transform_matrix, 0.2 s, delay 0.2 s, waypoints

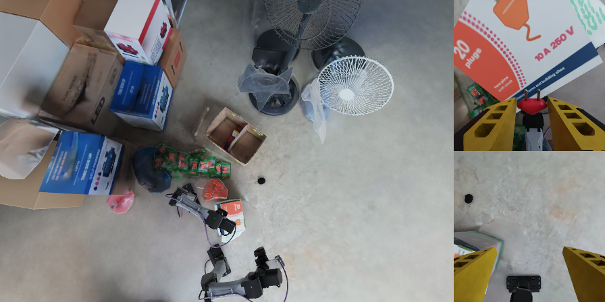R 275 -271 308, 48 0 -88, -1 -100 0, 93. L 138 33 231, 5 -5 -100, -84 -53 -1, 40. Camera 224 114 1452, 11 21 -97, 89 -45 0
right matrix: 0.878 -0.006 0.479 0.275 -0.004 -1.000 -0.004 -0.271 0.479 0.002 -0.878 0.308; gripper: 0.093
left matrix: 0.533 -0.845 0.045 0.138 -0.843 -0.535 -0.054 0.033 0.070 -0.009 -0.998 0.231; gripper: 0.040

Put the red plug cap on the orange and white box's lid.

right matrix: 0.878 -0.006 0.479 0.274 -0.004 -1.000 -0.004 -0.271 0.479 0.002 -0.878 0.308
left matrix: 0.555 -0.830 0.047 0.148 -0.827 -0.557 -0.074 0.014 0.088 0.002 -0.996 0.221; gripper: 0.000
